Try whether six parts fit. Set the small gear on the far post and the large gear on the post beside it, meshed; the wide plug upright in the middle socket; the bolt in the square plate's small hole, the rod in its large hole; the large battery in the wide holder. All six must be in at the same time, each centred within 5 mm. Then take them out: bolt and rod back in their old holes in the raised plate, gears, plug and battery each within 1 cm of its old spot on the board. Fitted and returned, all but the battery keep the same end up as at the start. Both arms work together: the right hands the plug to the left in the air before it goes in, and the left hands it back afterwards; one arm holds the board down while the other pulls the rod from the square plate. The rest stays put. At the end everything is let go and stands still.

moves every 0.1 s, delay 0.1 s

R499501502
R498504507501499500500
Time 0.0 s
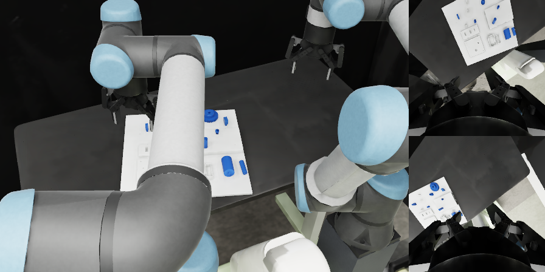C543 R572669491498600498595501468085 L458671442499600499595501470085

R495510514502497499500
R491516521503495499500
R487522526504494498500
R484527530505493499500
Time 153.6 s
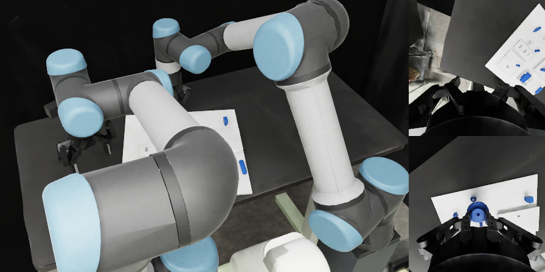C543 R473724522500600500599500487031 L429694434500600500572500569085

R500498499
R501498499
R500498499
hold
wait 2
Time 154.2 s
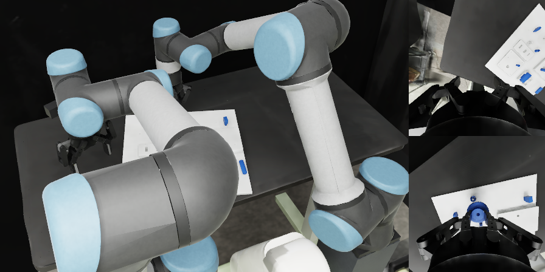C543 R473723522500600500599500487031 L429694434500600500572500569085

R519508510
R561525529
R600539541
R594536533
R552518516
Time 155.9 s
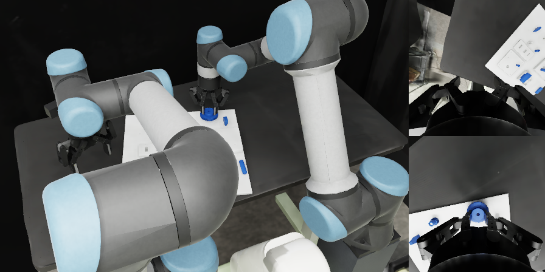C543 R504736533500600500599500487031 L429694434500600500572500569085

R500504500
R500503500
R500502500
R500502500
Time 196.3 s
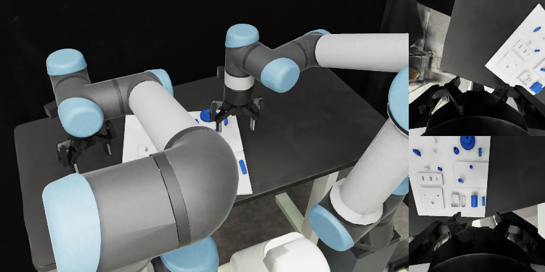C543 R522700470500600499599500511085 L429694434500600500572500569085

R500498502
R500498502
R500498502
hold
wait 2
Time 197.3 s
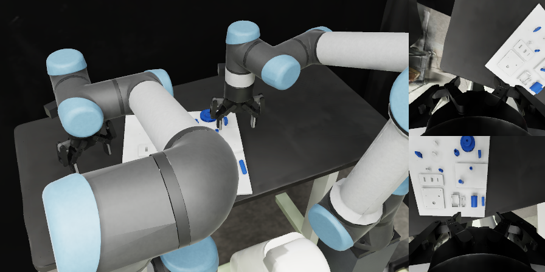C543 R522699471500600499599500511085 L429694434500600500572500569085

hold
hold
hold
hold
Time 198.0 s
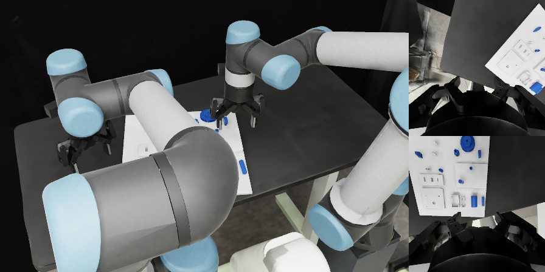C543 R522699471500600499599500511085 L429694434500600500572500569085

done
